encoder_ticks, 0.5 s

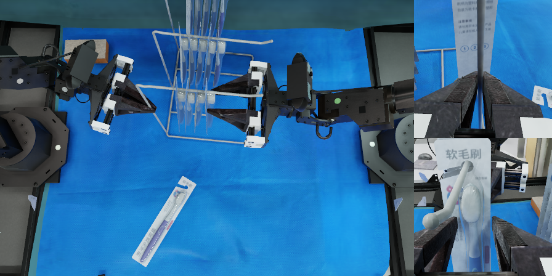R joints -4 -3 44 1 -40 -1, 35 9 239, 8 100 -2, 100 -8 -1, 31. L joints 34 -20 63 73 -50 -49, 44 135 179, -25 -93 -26, -97 26 2, 2. Camera -162 28 768, 24 -1 -97, 0 -100 1
2008,2017,2543,2062,1591,2040,31,2434,1819,2759,2875,1478,1493,2

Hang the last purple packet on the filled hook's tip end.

2029,1892,2646,2051,1677,2152,33,2434,1819,2759,2875,1478,1493,0
